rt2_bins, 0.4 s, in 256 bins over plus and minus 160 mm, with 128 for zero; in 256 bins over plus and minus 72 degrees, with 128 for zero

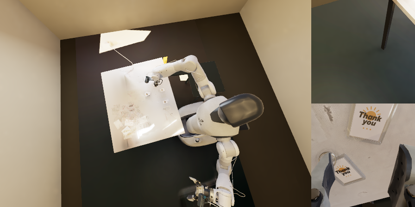R 399 -487 58, 0 0 -100, -42 -91 0, 52. L 351 449 322, 89 -36 -27, -37 -93 1, 126. Camera 505 16 1307, -4 -22 -97, -98 18 0

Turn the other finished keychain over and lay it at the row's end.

0 138 118 128 128 128 114 148 128 128 128 128 128 128 0
